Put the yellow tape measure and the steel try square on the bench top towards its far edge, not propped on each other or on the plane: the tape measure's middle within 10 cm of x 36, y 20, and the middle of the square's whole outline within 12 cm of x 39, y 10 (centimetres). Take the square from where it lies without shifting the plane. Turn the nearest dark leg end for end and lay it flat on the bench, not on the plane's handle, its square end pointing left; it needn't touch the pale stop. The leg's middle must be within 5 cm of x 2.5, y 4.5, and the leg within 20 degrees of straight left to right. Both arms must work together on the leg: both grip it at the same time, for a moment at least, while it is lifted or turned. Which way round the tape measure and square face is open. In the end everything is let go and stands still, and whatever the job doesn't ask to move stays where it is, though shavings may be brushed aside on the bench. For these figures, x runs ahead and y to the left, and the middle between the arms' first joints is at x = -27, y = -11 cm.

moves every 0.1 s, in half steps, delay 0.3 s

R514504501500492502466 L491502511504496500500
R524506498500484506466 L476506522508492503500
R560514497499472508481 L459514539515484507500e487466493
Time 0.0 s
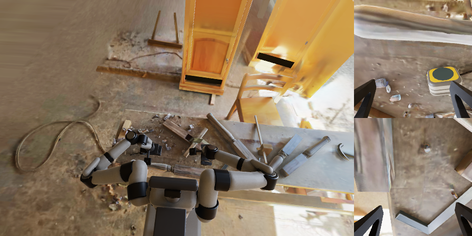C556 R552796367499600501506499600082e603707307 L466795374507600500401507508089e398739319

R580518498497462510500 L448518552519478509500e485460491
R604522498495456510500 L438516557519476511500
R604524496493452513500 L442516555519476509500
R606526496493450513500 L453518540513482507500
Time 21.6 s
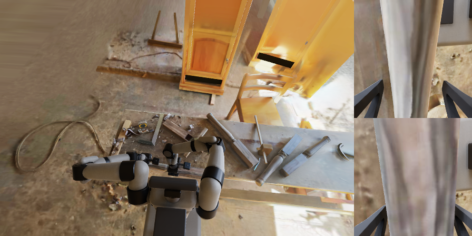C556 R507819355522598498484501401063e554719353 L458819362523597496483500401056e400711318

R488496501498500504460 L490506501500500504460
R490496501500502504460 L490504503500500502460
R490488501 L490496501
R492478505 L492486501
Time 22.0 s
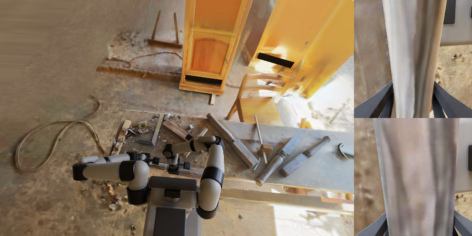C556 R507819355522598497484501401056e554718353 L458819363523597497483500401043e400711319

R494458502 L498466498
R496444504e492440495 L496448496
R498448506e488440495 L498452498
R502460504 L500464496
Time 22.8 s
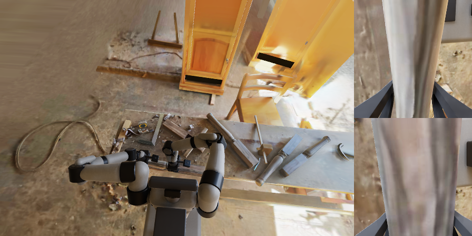C556 R506809356519598498483501401056e553707352 L456810364521598498483502402043e399705315

R500496498 L501498492
L502498494
L500500494
L502500494
L502500496
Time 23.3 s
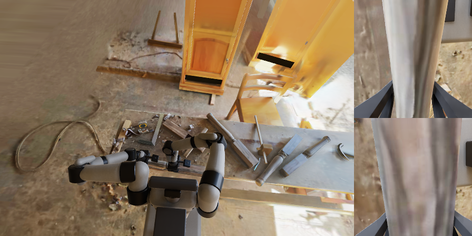C556 R505808355519598498483501401056e553706352 L456810364521598498483501402043e399704315

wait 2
R496496502500506498490 L501496510498506500490
R492492505500512498490 L498492522498512500490
R485486515502522500490 L496484552502524500490
R484482523506530500490 L496478575506532502490
R478476526506542500490 L503472594506544502490
R474474524504550500490 L510472604504552500490
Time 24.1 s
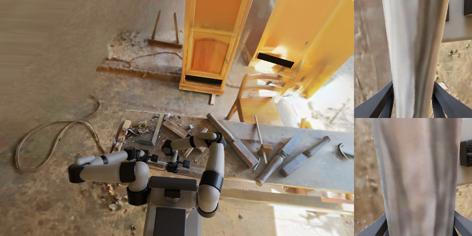C556 R504806353520598492475497403056e551704352 L456808366522597492475497403043e400705317

R470476530506556498490 L521474613506558500490
R468478529504558498490 L531476612506560498490
R468482529502558498490 L540480605504560498540
R470484528502558498490 L550482598504562498540
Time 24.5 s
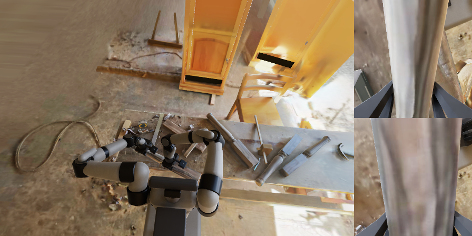C556 R497799357515598487439499420056e547697350 L457801388517598486440499420043e404712328

R470488524502560496490 L561480585504562498540
R470490524502560496490 L567472581504560498521
R470492524502560496490 L562448569504552498507
R472494524502560496490 L553426562504544498500
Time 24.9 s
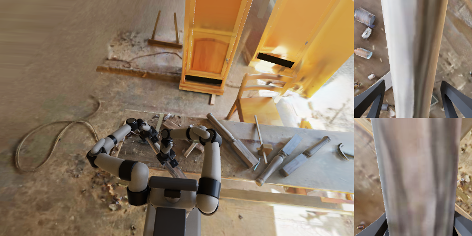C556 R488795361508598481412498453056e543691348 L465797405510597480412499453084e414721343

R474498524502560496490 L513400535508526497500e536440525
R474498520500558496490 L477392508510510497500e493412491
R473500514498558496490 L415426491514494501500
R469500513500560498490 L376462484516482503500
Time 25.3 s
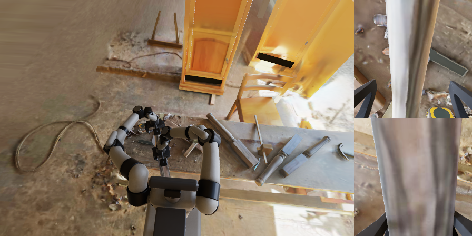C556 R479793366500598480400499495056e541689347 L470784412505597478403500478087e421719350

R467498515500560498490e504506504 L363496469514478505500
R465496515500558498490e502508506 L359504469515476507500e442452422
R467500511498558500490 L365500469514478505500e452456426
R473506510498558498490 L365494473515480507500
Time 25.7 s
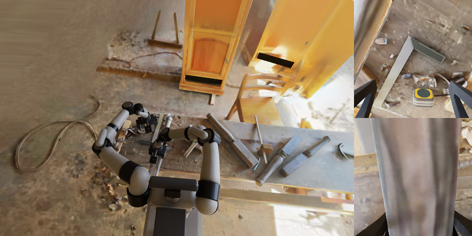C556 R473792368493598482405500532056e541689347 L451776409505599487405501469087e414708342

R467506509500560500490 L384490477514484505500
R461502511500560502490 L400496478512486505500
R462504505500558502490 L432500483508492503500
R468506507500558500490 L455500490506496504500
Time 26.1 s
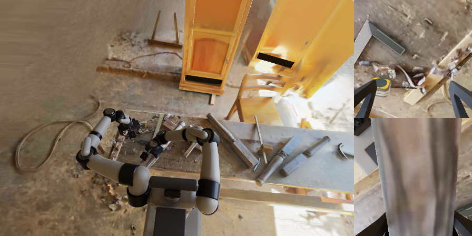C556 R466792371487598486428500570056e539691348 L424776402502600495411500454087e405701328

R475508508500558500490 L482500497
R475510508500558500490e492558523
R487522511500560500490e500574526 L506498506
R496534504498560500490 L504498506
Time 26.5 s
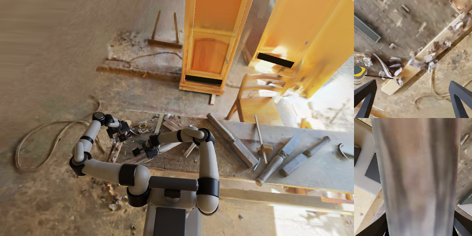C556 R459792371481598492463500593056e536696351 L413777399500600499414499448087e403698322

R506570500496544498490 L504498506
R500598498498528500490 L504500502
R500596494498512500490 L504498504
R499582488
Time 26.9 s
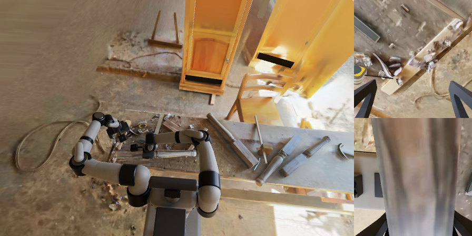C556 R457798373480598500502500600056e535709354 L413777399500600499414500449087e402698322

R493554493
R491538491
R497530492
R497528492e496526498
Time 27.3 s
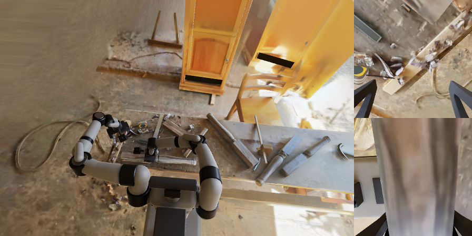C556 R458814374480598502508500600056e533720355 L414776399500600500414500450087e402698322

R497518492
R499510492
R500506494
R500506496
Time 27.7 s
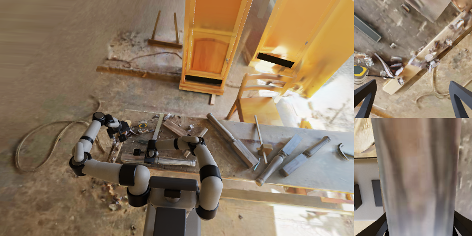C556 R457818373480598502507500600056e532724355 L414776399500600500414500450087e402698322

R500506496
R500506496
R500504496
R500504496
R500502496
hold
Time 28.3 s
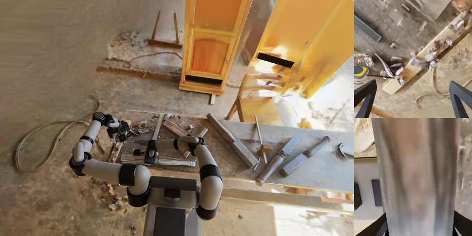C556 R457818373480598501507500600056e532724355 L414776399500600500414500450087e402698322

hold
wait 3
R500502500500500500524
R500500500500500500524
R500500500500500500521
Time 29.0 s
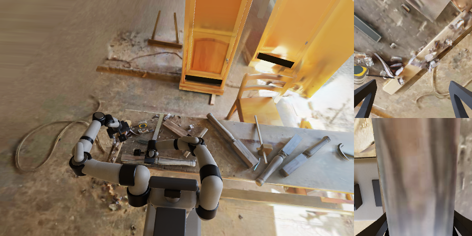C556 R457818373480598501508500600057e532725355 L414776399500600500414500450087e402698322

R506504502
R506504502
R504504500
hold
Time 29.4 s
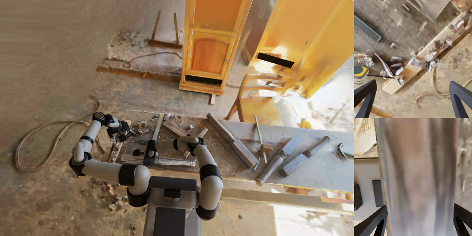C556 R457818373480598501507500600079e532724355 L414776399500600500414500450087e402698322

R502478500
R502454500
R508414505502500500500
R521390506502496498500
R565400507504482496500
R602420500502468496500
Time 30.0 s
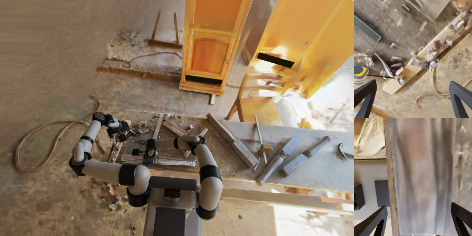C556 R456809371478598500506502600079e535718355 L414776399500600500414500450087e402698322

R639456503504460496500e617408463
R649472506506456498500e620418444
R640484499502460498500
R626482498502464498500
